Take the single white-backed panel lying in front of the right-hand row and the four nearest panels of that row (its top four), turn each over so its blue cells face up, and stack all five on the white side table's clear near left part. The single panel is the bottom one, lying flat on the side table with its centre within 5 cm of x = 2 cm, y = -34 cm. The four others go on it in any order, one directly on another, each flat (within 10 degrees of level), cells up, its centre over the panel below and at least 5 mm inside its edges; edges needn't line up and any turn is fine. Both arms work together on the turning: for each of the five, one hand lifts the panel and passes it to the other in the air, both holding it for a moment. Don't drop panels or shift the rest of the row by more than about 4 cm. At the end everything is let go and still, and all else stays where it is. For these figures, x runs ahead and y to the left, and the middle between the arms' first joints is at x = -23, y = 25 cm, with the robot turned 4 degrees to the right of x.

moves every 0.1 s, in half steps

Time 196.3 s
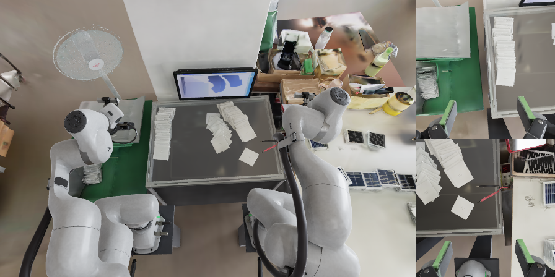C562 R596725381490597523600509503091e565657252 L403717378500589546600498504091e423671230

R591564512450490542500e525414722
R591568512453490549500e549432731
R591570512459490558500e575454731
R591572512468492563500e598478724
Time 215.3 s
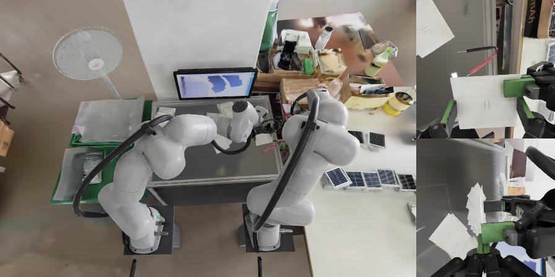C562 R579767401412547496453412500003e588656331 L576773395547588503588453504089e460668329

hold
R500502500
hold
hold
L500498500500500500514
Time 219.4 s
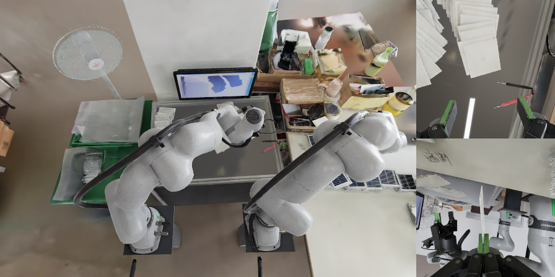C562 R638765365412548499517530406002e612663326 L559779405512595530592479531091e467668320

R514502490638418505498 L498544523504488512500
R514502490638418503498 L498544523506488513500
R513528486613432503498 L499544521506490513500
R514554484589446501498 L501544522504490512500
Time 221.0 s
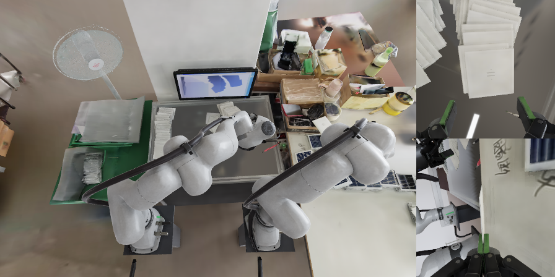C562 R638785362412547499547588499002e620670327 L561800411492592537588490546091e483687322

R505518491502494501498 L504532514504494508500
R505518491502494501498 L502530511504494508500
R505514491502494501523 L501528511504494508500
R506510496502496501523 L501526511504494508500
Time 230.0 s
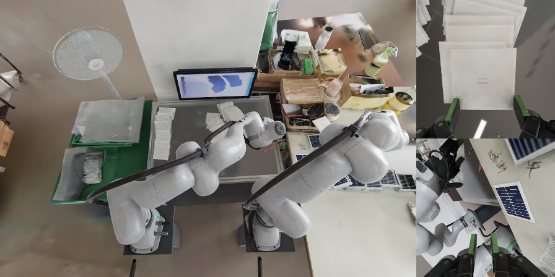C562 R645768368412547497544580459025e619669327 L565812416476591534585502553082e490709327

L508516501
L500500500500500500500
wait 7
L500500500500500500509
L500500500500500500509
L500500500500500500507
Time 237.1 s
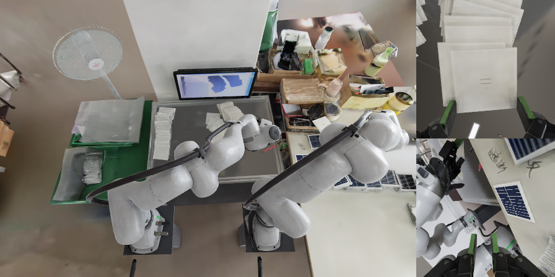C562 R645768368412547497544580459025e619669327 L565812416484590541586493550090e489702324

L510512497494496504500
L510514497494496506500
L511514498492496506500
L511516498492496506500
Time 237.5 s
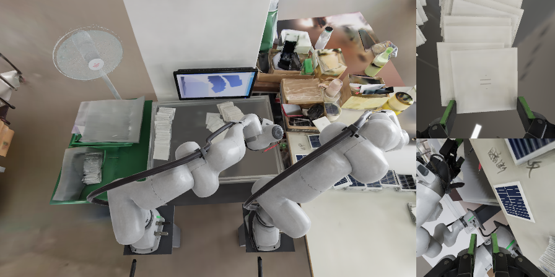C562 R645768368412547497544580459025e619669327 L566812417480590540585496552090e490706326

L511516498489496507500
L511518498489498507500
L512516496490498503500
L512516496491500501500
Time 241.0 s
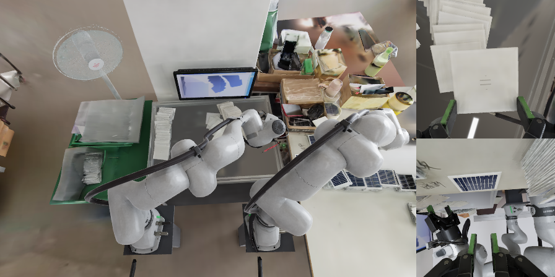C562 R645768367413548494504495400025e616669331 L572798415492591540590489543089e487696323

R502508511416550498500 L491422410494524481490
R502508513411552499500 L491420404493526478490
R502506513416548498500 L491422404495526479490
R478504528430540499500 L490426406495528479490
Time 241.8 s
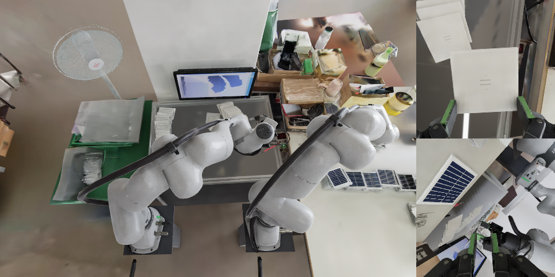C562 R635767373411545492472433431025e610669337 L577782396522591535593470520089e474673317

R414490559464526494500 L489442435493526477490
R417490556466528495500 L487446445495526479490
R417490556466528495500 L489450452496524482490
R418490554466528495500 L489452458496522482490
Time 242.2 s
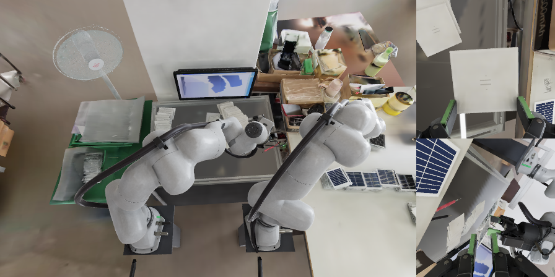C562 R622766381411545492466423446025e603665337 L577777392535589530591461510089e468668319

R417490556464528494500 L490458463497518484490
R417490556464528494500 L490462469498516487490
R417490558466528495500 L491466471499514489490
R417490558466528495500 L493468472500510494490
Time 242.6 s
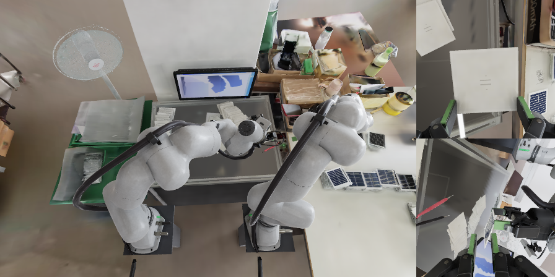C562 R609764388411545492460416464025e597661336 L577775391542587526589456505089e465666321

R417490558466528495500 L494472475499508496490
R422492555468526493500 L494472475
R442494546475522493500 L496474475
R450494540479520495500 L495474477
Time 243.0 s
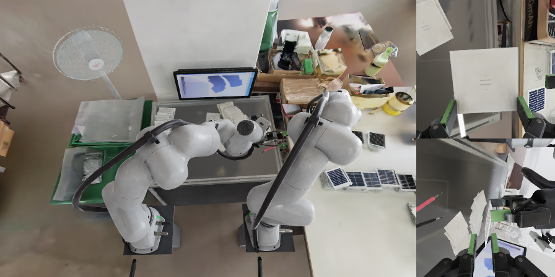C562 R598763394411546492456412479025e592659334 L577774389543587525589455503089e463665321

R458494536482520496500 L494478481
R462494536484518499500 L494484487
R467496533484518497500 L493492495
R472498533486516497500
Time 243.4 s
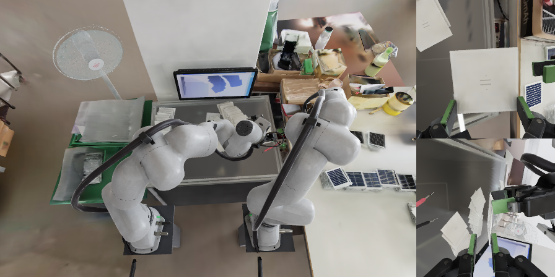C562 R593762397411546493455411488025e590658334 L576771387544586525589454502089e461663320

R477498530489514496500 L499504502
R478498528491514497500 L503504503
R480498527492512497500 L506504502
R480498527492512497500 L506502502
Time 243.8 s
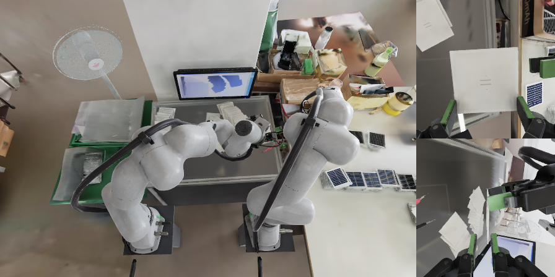C562 R590762399411546493455411493025e589657333 L575772387544586525589454502089e461663320

R483498526492512497500 L506502502
R488498523494512498500 L506502502
R491500520494512498500 L506502502
R495500520497510497500 L506502502
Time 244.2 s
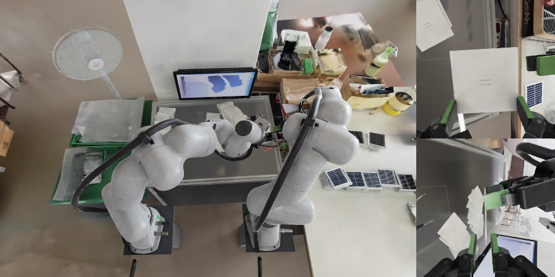C562 R588762399411546493455411496025e589657333 L575772387544586525589454502089e461663320

R498500518499510497500 L506502502
R498500518499510497500 L506502502
R496500518499510497500 L506502502
R497498514499508497500 L506502502
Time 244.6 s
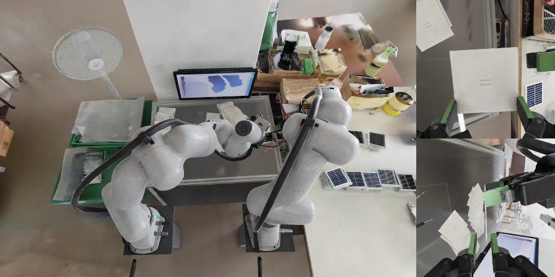C562 R588762401411546495454411497025e588657333 L575772387544586525589454502089e461663320

R497498509 L506502502
R498498506 L506500502
L504500501
hold
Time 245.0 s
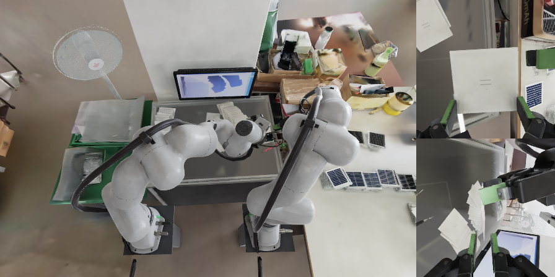C562 R588761402412547496453412498025e588656332 L576772387544586525589454502089e461663320

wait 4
R492506499
R484510499
R471516498
R463520498
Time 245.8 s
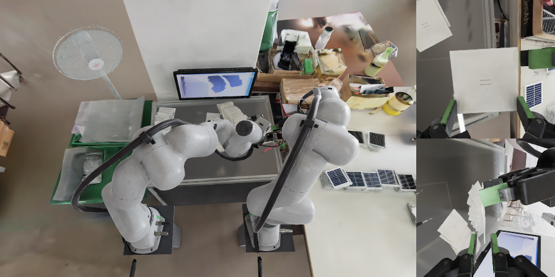C562 R586763402412547496453412499025e588656332 L576772387544586525589454502089e461664320

R457522496502500501500
R455522495
R470512496
R483504494
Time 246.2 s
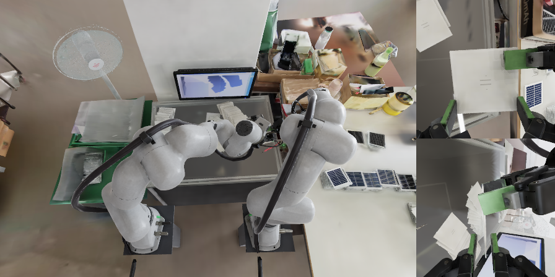C562 R580766402412547496453412500025e586656333 L576772387544586525589454502089e461664320

R495498496504500501475
R501496498504500501475
R501498498504500501478
R501498498504500501488
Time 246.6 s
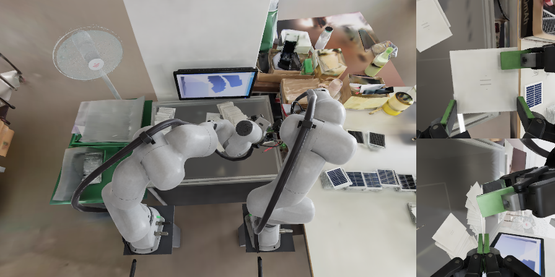C562 R579766402411546496454411500003e586656332 L576772387544586525589454502089e461664320

hold
R503498497
hold
R503498497
L498500499500498500514
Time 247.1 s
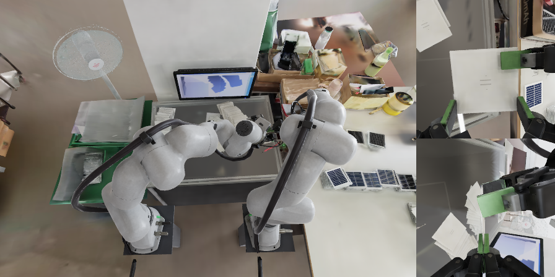C562 R579766401411546497454411499002e586656332 L576772387544586525589454502089e461664320

hold
L497498501
L497496501
L494488498
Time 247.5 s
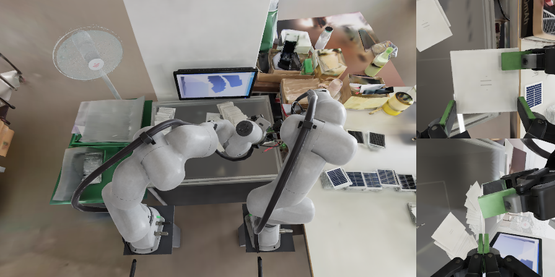C562 R579766401411546497454411498002e586656332 L576772387544586525589454503091e462663320

L491482497
L479472495501496503500
L469462491502494507500
R524488498511492499498 L459462490501490511500
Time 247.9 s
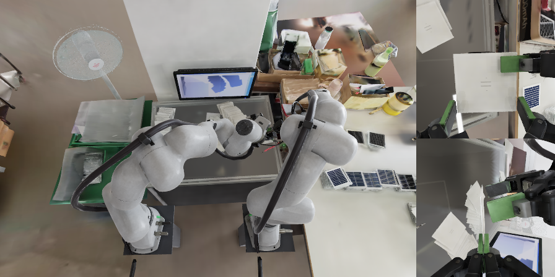C562 R580766401411546498454411497002e586656331 L575769388543586526589454504091e461662319

R548478495523486500498 L451464487502488513500
R575470486534480501498 L449472493502488513500
R593466477538476500498 L448480497502488513500
R575474479528480499498 L456490498502492511500
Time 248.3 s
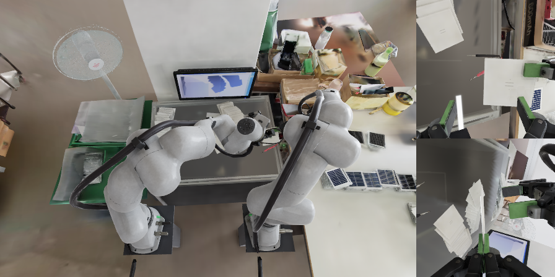C562 R587763400411546500455413482002e588655330 L571765389538588529590458509091e459660315

R572482474528478499498 L460496501502492511500
R572486468528476499498 L463498504502492511500
R566490468525476500498 L465500503501492511500
R574494462527476501498 L468500506501492511500
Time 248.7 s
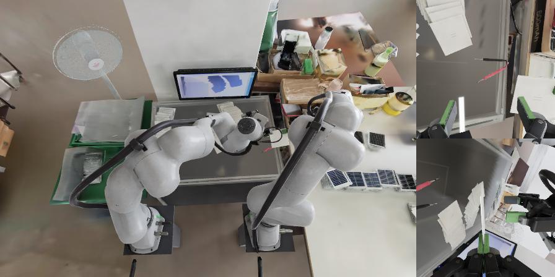C562 R598759395411546500457418463002e592655329 L567765391533589531591462514091e458659314

R580500458527474501498 L470500509502492511500
R580504458525476500498 L471500509502494511500
R584508453527476501498 L475502512502494511500
R585512451527474501498 L478502516503492510500
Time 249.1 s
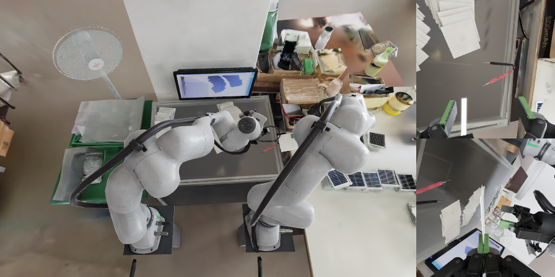C562 R609758388411547501460425447002e595656328 L563767393528590533592465518091e458659314

R583512448527474501498 L480504516503492510500
R586516447527474501498 L483508519503492510500
R587518445527474501498 L485512520502492511500
R585518445525474500498 L488514523502492511500
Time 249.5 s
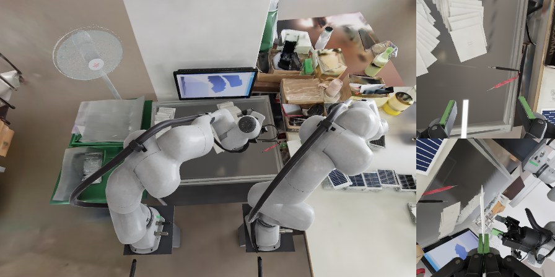C562 R621759379412547501466436431002e600658329 L560767395523591534592468522091e458659314

R583522442525474500498 L491518526504492512500
R583524442525474500498 L495522528504492512500
R578524446523476502498 L497524527505494510500
R578526446525476502498 L497526528505494510500
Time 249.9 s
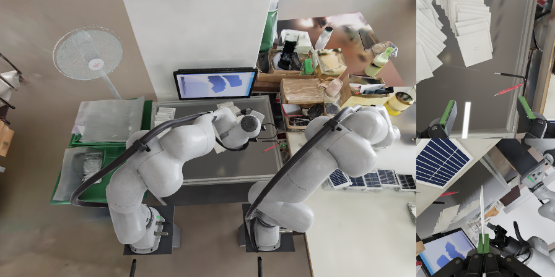C562 R631761371412548500471448419002e605661329 L558770398519592536592471525091e460660314

R580530445527474503498 L496528530505492510500
R569528454520476503498 L497524528503494510500
R550522471552460503498 L498528531502492511500
R530514487585442504498 L497532533504492512500
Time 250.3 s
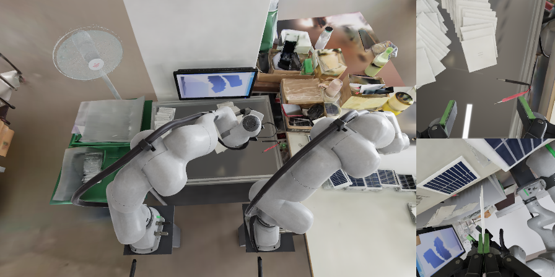C562 R639764364412548501479462410002e610664329 L557773401515592536592474529091e462662315

R516508497613428503498 L498538535504490512500
R510506501624422503498 L500542536504490512500
R508504501630420503498 L500544536504490512500
R509504499633420501498 L502544537504492512500
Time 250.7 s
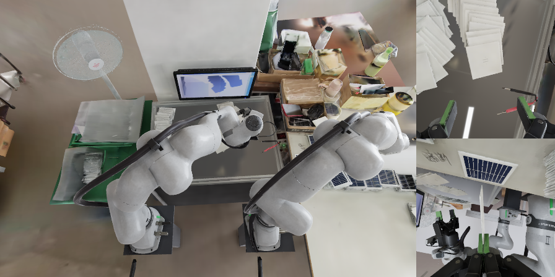C562 R640764364411546499517531406002e612664328 L555779405509592537591478534091e467666317

R511504499635420500498 L503544535506492513500
R511504499637420501498 L505544535506492513500
R511530498613436499498 L506544532504492512500
R511556493585450498498 L506544532504492512500
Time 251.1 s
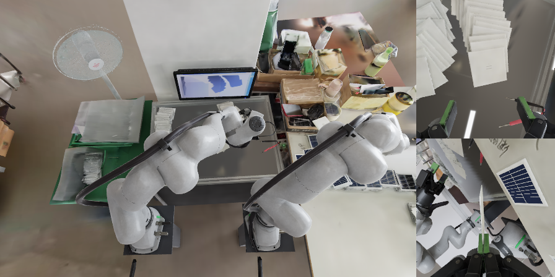C562 R640765364411546499541579455002e615665325 L555785409503592538591481538091e471671319

R508582490565460497498 L507542530504492512500
R503602486555464500498 L507542530504492512500
R498604489551466501498 L508542526505492510500
R497600490548466502498 L508542526505492510500
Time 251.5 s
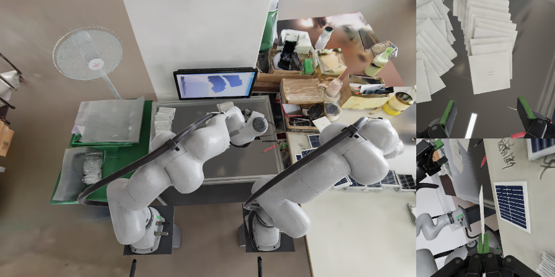C562 R640776362412547500547587487002e618667326 L555790412498592539590484542091e475676321

R498580493534476501498 L509542524505492510500
R499562496519484500498 L509542524505492510500
R501544498509490499498 L509542522505494510500
R500534500503492499498 L510540520503494510500
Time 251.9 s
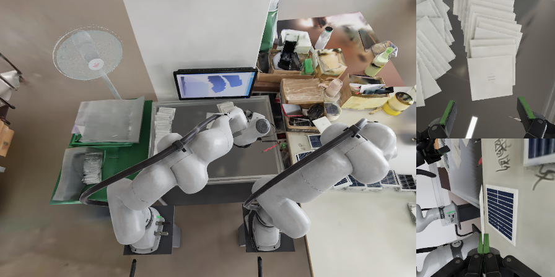C562 R640783361411546499546589500002e621671327 L556795414494592540589487545091e479680322

R500526500501494498498 L511540518503494510500
R502522501501494498498 L509538518503494510500
R503522499 L509536516504494508500
R503520499 L509536516504494508500
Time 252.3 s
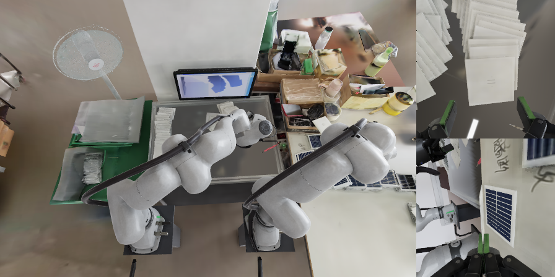C562 R640784361412547499547588501002e621671327 L557800416490591540587489547091e482686323

R501520498 L508534513502494507500
R501520498 L509532511502494507500
R501518498500496500523 L509530511502494507500
R500512500500496500523 L507530511502496507500
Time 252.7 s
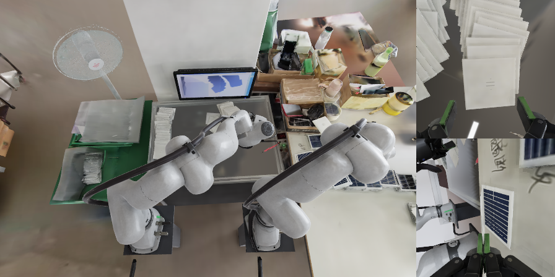C562 R639786361412547498547588502009e621672328 L558804417487590541587491549091e484690324

R508510501500498500521 L507528509500496506500
R515510501500500500512 L506528508501496504500
R525510502 L506524506501496504500
R533510503 L504524506501496504500
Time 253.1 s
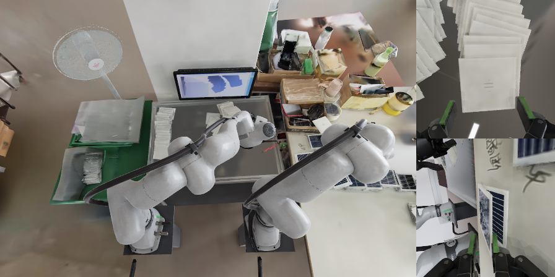C562 R640788361412547497547588502025e622672328 L558806417485590541586491550091e485693325

R540508505 L504520506501496504500
R545506505 L502518505
R549500506 L503516503
R551494505 L501514503
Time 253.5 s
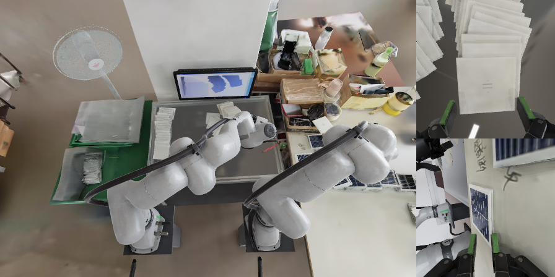C562 R646790361413549498549587502025e625676328 L559808418484590541586492551091e486695325

R548464508484506503500 L501512503
R547434512469514504500 L499510502
R535438510470512502500 L499510502
R516430516468514502500 L497510501
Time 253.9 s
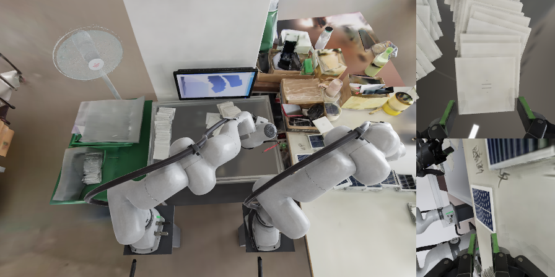C562 R652784363412548498548587492025e627677328 L559808418484590541586492551091e486696325

R497430520468514502500 L497510501
R484428522468514502500 L499508502
R480428523472512501500 L500506500
R483440519478510501500
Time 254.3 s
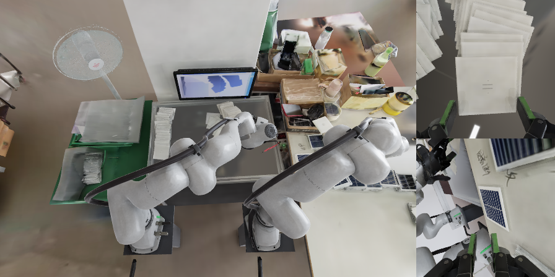C562 R651778365412548497548586480025e625675328 L559809418483590541586493551091e487697325

R481448517478512501500
R480454514478514501500
R478458514478514501500
R476460513480514502500
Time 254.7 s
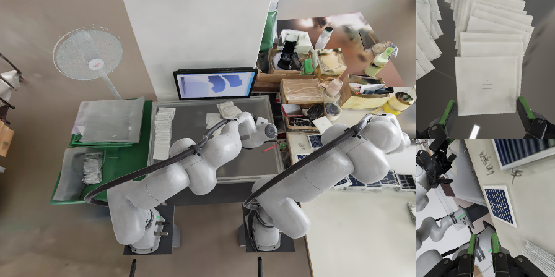C562 R650774366413548495548583471025e623673328 L559810418483589541586493551091e487697325

R476460515482514502500
R474460514482514502500
R472460514482514502500
R475464512487512502500
